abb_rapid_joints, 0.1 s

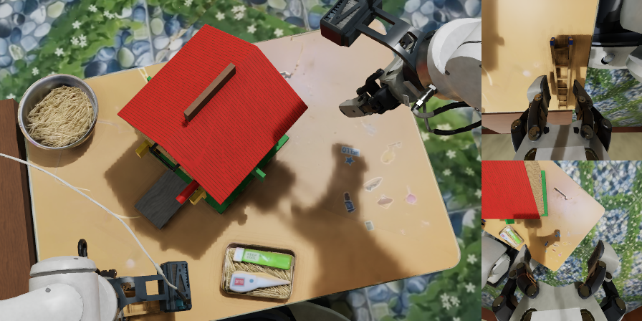R joints 8 -25 -11 -115 1 10 65, 429 -200 232, 32 27 -91, 65 -76 0, 112. L joints 61 -35 -12 -124 55 -21 -68, 201 182 17, 0 -9 -100, -100 0 0, 44. Camera 164 8 949, 25 -4 -97, -14 -99 0
T_ROB_R: MoveAbsJ [8.2,-24.9,-10.9,-114.6,1.0,9.9,64.8], vmax, fine, tool0;
T_ROB_R: g_MoveTo 112.4;
T_ROB_L: MoveAbsJ [61.4,-34.7,-12.0,-124.0,55.1,-21.3,-68.5], vmax, fine, tool0;
T_ROB_L: g_MoveTo 43.8;

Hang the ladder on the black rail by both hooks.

T_ROB_L: MoveAbsJ [61.7,-35.0,-11.8,-123.7,55.4,-21.2,-68.4], vmax, fine, tool0;
T_ROB_L: g_MoveTo 15.3;
